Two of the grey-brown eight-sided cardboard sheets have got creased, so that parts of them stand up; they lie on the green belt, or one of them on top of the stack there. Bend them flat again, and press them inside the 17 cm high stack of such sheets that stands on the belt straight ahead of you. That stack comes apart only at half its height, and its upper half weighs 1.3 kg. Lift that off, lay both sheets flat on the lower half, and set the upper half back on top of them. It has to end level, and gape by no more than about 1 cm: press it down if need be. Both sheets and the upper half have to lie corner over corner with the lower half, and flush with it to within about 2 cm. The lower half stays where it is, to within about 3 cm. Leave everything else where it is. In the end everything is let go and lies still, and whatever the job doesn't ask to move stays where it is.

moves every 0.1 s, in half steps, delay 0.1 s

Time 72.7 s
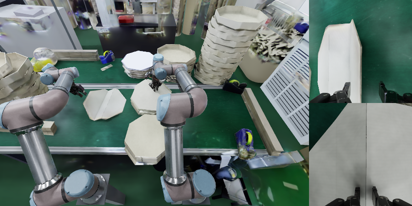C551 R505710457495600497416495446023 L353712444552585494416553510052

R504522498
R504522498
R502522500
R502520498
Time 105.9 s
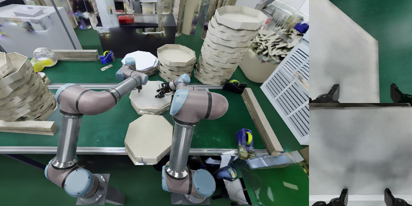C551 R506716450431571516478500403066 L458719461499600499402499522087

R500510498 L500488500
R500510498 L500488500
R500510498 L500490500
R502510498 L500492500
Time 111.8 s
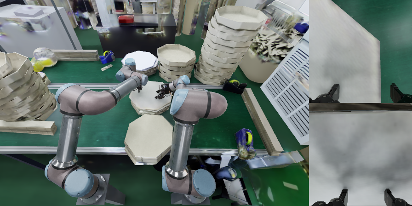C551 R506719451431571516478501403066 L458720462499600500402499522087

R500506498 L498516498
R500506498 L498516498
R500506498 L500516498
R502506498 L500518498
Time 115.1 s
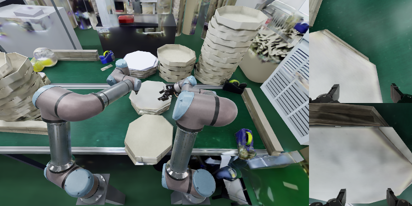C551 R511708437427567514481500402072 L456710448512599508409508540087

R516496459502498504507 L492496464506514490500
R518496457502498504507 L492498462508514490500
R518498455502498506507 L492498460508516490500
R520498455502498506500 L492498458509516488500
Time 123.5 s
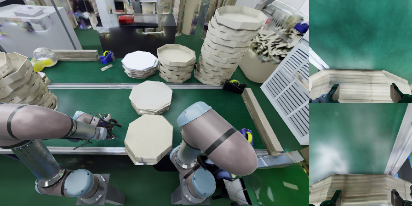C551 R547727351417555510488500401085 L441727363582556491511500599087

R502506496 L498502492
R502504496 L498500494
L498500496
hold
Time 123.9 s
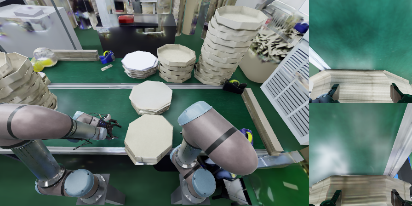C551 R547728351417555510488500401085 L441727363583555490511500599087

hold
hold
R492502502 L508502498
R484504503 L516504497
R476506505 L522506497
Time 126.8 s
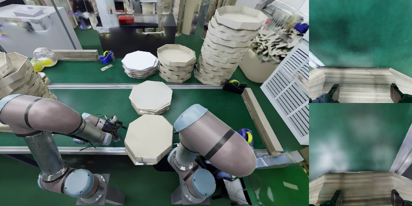C551 R536730352417555510488501401085 L451730361583555490511500599087

R496500502 L504500500
hold
hold
hold
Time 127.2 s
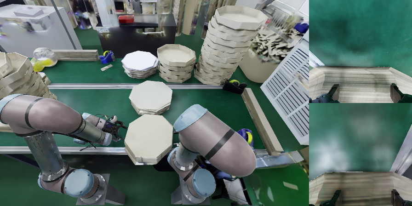C551 R536730353417555510488501401085 L452730361583555490511500599087

hold
L502502500
R496498502
R496498502
R496498502
R496498502
hold
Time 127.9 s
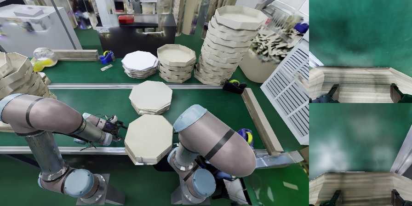C551 R536730353417555510488501401086 L452730361583555490511500599087

hold
L502500500
hold
R496500502
R496500502
R496500502
R496498500
R496498500
R496498500
R496498500
R496498500
hold
hold
hold
L502500498
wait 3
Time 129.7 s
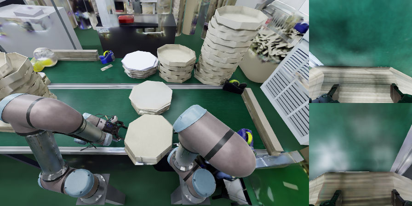C551 R535730353418556510488501401086 L452730361583555491511500599087

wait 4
R494500502
R494500502
R494500502 L502498498
R494498502 L502496498
R494486502 L502486498
R496476500 L502476498
R496458500 L502458498
R496444500 L504442500
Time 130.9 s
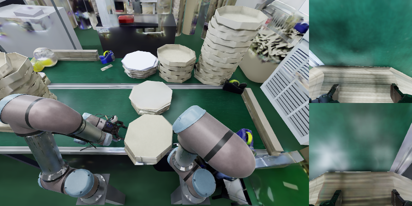C551 R535729353418556510488501401086 L452729361583556491511501599088

R496432500 L504430500
R496424500 L504422500
R496418502 L504416500
R496416502 L504414498
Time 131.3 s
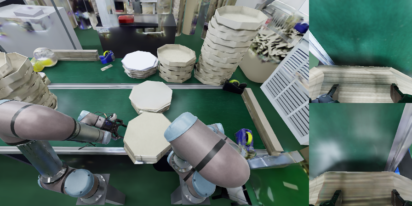C551 R535722352418556510488501401086 L452722361583556491511501599088

R496414502 L504412498
R496414502 L504412498
R496416502 L504414500
R496418504 L504416504
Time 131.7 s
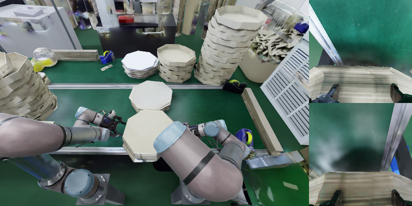C551 R535712353418556510488501401086 L452712361583556491511501599088

R495430514 L505426514
R495438524 L505436524
R496456532 L504452534502502498500
R496470540 L504466540
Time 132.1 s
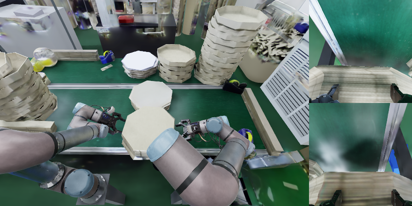C551 R535703354418556510488501401086 L453704363583556490511501599088

R496480544500502504500 L504478544
R496488536 L504486536
R496492538 L504490536
R496494538 L506492538500504498500
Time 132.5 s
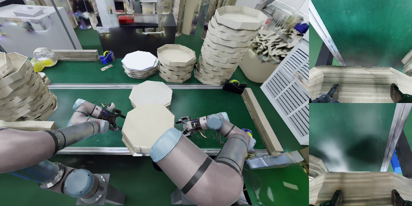C551 R535701358417555510488501401086 L453701368582556490511500599088

R496496542500504502500 L506494542
R496496538 L506494538
R496496540 L506494540
R496496542 L504494540
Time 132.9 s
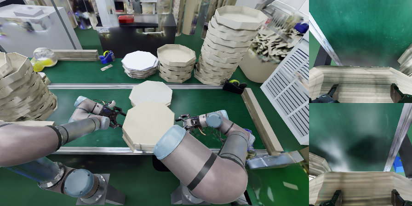C551 R535701362417555511487500401086 L453701372582556490512500599088

R496496544 L506494544
R496496540 L504494538
R496496540 L504494540
R498496542 L504494540
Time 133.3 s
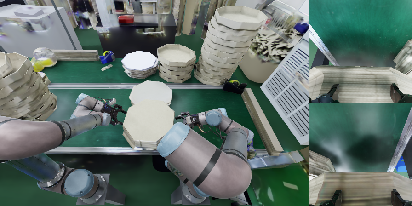C551 R535701367417555511487500401086 L453701377582556489513500599088

R498496544 L504494544500504498500
R498496538500502500500 L504494538
R498496540 L504494540
R496496542 L506494542
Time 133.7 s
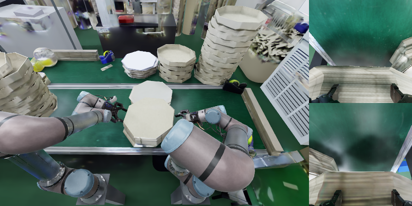C551 R536701371417555511487500401086 L453701382582556488514500599088

R496496544500504502500 L506496544
R496496540 L506496540
R496496540 L506496540
R496496542 L506494542
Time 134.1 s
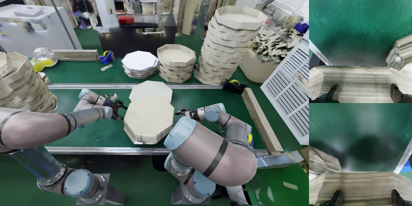C551 R536701376418555512486500401086 L454701387582556488514500599088

R496496544 L506494544
R496496538 L504494538
R496496540 L504494540502502498500
R496496542 L504494540
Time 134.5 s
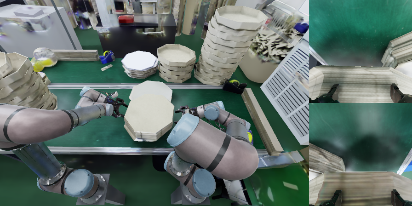C551 R536701380417555513485500401086 L454701392582556488514500599088

R496496544502502500500 L504496544500504498500
R496496540 L504496538
R496496540 L506496540
R496496542 L506496542
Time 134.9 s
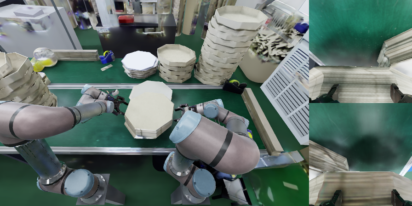C551 R536701385418555513485501401086 L454701397582555487515500599088

R496496544500502502500 L506494544
R496496540 L506494538
R496496540 L506494540
R496496542 L506494542
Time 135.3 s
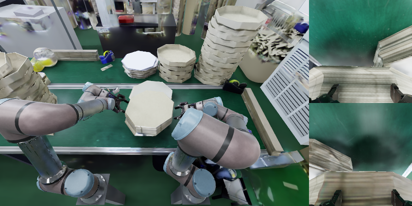C551 R536701390418555513484501401086 L454701402582555487516501599088

R496496544500504502500 L506494544502502498500
R494496540 L506496538
R494496540 L506496540
R494496542 L506496540
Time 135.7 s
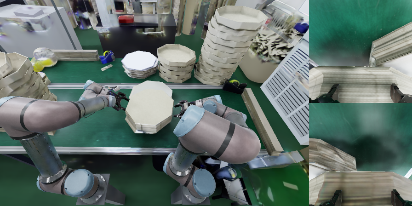C551 R536701394418555514483500401086 L454701407582555487516500599088

R494494544 L506496544500504498500
R494494540 L506494538
R496494540 L506494540
R496494542 L506494540
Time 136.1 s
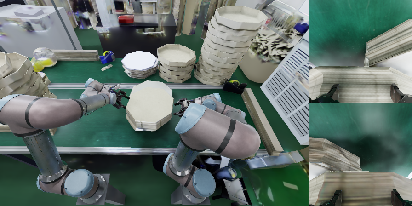C551 R536701399418555515483500402086 L455701412582555486517500599088

R496496544 L506494544
R496496540 L504494538
R494496540500502502500 L504494540
R494496542 L504494542
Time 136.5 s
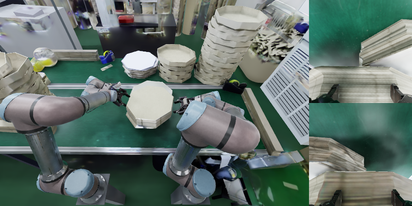C551 R536701403418555515483500402086 L455701417582555485517500598088

R494496544 L506496544500502500500
R494496540 L506496538
R494496540502502500500 L506496540
R494494542 L506496540
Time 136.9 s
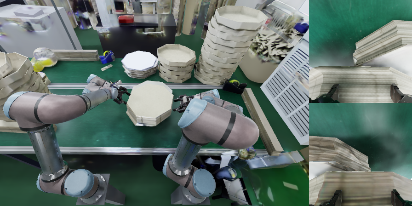C551 R536701407418555515482500402086 L455701422582555485518500598088

R494494544 L506496544500504498500
R494494540 L506496538
R494494540500502502500 L506496540
R494494542 L506496540
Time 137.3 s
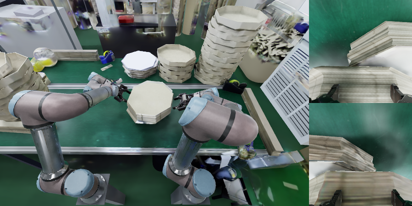C551 R537701412418556516481501402086 L455701427582555484518501598088

R496494544 L506494544
R494496540 L506494538
R494496542502502502500 L506494540
R494496542 L506494542
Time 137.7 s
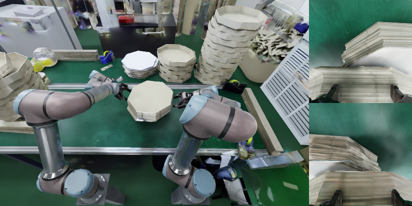C551 R537701417418555516481500402086 L455701432582555484519501598088

R494496544 L506494544
R494494540 L506496538502502500500
R494494540500502502500 L506496540
R494494542 L506496540
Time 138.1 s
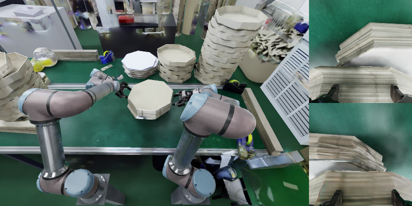C551 R537701421418555517480501402086 L456701437582555484519500598088

R494496544 L506496544500504498500
R494496540 L506496538
R494496540 L506496540
R494494542502502502500 L506494540
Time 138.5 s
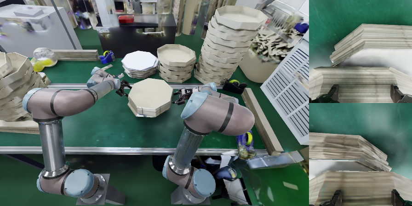C551 R537701426418555517480500402086 L456701442581555483520500598088

R494494544 L508494544
R492494540 L506494538
R492494540 L506496540
R492496542 L508496540
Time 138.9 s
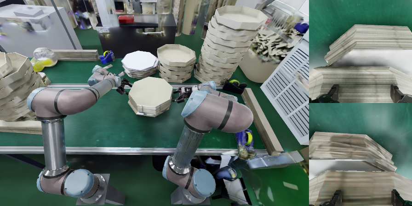C551 R537701430418555518479500402086 L456701447582555483521500598088

R492496544500502500500 L508496542500502500500
R492496540 L508496538
R492496538 L506496538
R492496536 L506498534
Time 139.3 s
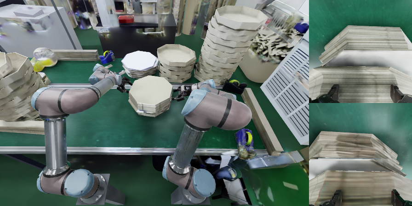C551 R537701435419555518478501402086 L456701452581555482521501598088

R492496534 L506498534
R492496534 L506498532502502498500
R493496530 L507498528
R493500526 L507500524
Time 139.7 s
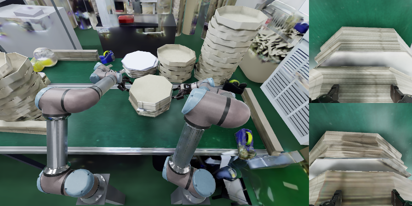C551 R537701438419556519478500402086 L456701456581555482521501598088

R493504524 L507502520
R491506520502502502500 L507506518
R491506518 L505506516
R491506518 L505506514
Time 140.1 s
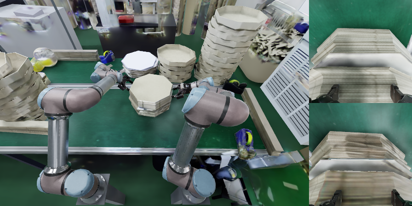C551 R537702441419556519478500403086 L457702459581555482522500598088

R491504514 L505504512
R491506512 L506506508
R492506510 L506506506
R492506508 L506506504
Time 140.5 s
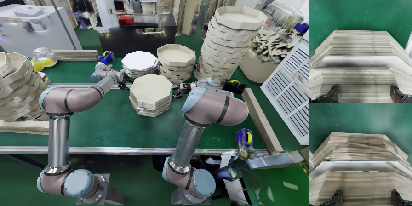C551 R537703443419555520477501403086 L456703460581555482522500598088

R492506506 L506506502
R490504506 L506504502
R490504506 L506504502
R490504504 L506504500
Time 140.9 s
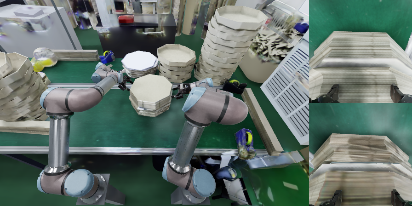C551 R537705443419556520477501403086 L456705461581555482522500598088

R490504504 L506504500
R490504504 L508504500
R490502504 L506502500
R490502504 L506502500
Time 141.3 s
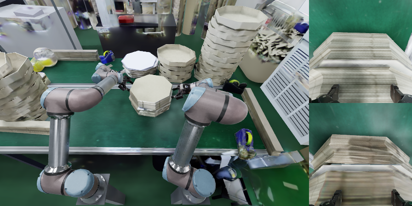C551 R537706443419556520477501403086 L456706461581555482521500598088

R490502502 L506502498
R490502502 L506504498
R490504502 L506504498
R490502502 L506504498
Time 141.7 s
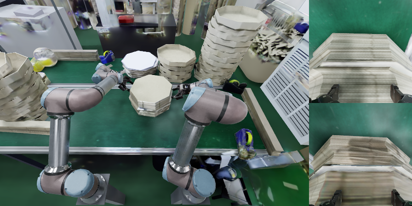C551 R537707444419556520477501403086 L456706461581555482521500598088

R490502502 L506504498
R490502502 L506502498
R490500502 L506500498
R490498502 L506500498
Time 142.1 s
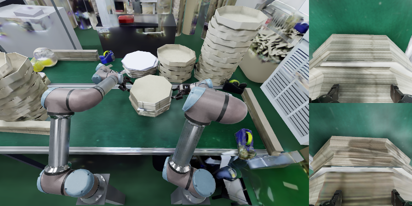C551 R537707444419556520477501403086 L456707461581555482521500598088

R490498502 L506498498
R490496502 L506498498
R500500500500500500500 L500500500
hold
R502500498 L498500500
L496500502
R504500496 L496500502
R504500498 L494500504
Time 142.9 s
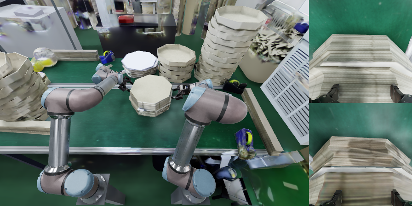C551 R537708443419555520477501403085 L456707461581555482522500598087

R504500498 L494500504
L496500504
L496500502
L496500502
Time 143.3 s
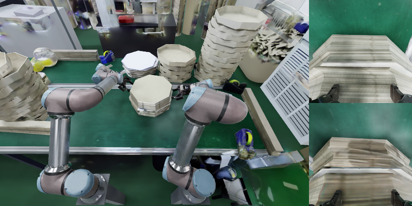C551 R538708443419555520477501403085 L456707462581555482522500598087

hold
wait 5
R506490498 L492488502
R516478497 L484478503
R532454494 L468452506
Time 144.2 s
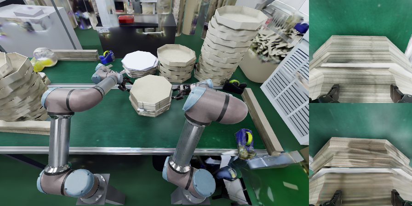C551 R538707443419555520477501403085 L455707462582555482522500598087

R549430490 L453428510
R561402487 L441398513
R569380485 L433376515
R571366485 L431362515
